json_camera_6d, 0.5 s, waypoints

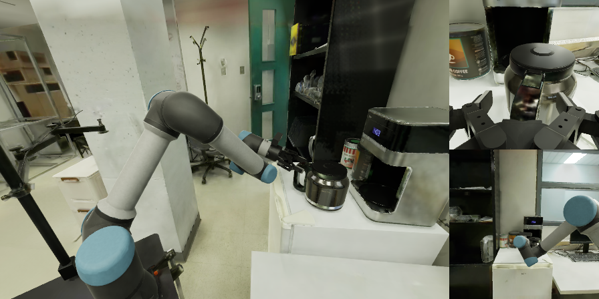R 331 68 767, 86 43 -29, -46 38 -80, 85. Camera 527, -8 -92 -39
{"arm": {"position": [0.331, 0.068, 0.767], "rotation": [0.235, -0.821, -0.520, -0.458, 0.378, -0.804], "gripper": 0.085}}

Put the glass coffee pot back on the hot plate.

{"arm": {"position": [0.337, 0.074, 0.755], "rotation": [0.183, -0.791, -0.584, -0.670, 0.334, -0.662], "gripper": 0.085}}
